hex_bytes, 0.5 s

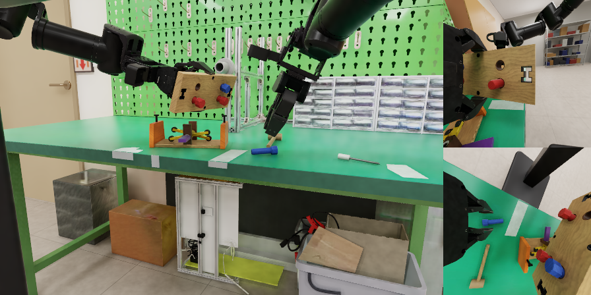R 126 100 759, -38 92 12, 5 -11 99, 39. L -33 11 798, 89 33 -30, -29 94 19, 96. Camera 172, 0 19 98, 100 0 0

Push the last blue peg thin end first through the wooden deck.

72C84681A90D7CB79BA058008008008008008007F3
